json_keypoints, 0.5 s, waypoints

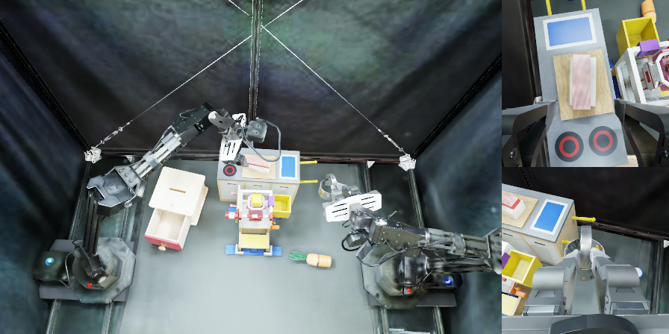R 188 -237 308, 72 22 -65, 27 -96 -2, 11. L 303 11 275, -9 -49 -87, -98 20 0, 59. Camera -214 14 1245, 44 -1 -90, 2 -100 2
{"right": {"points": [100.9, -263.0, 386.2, 183.8, -222.1, 308.1, 192.1, -252.2, 307.4]}, "left": {"points": [313.8, 69.8, 378.6, 264.0, 18.5, 274.5, 341.0, 3.1, 274.9]}}

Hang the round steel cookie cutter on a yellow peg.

{"right": {"points": [159.5, -285.5, 357.9, 243.9, -251.6, 279.0, 249.0, -270.9, 278.8]}, "left": {"points": [317.4, 58.5, 355.3, 266.4, 7.9, 251.4, 343.5, -7.9, 251.1]}}
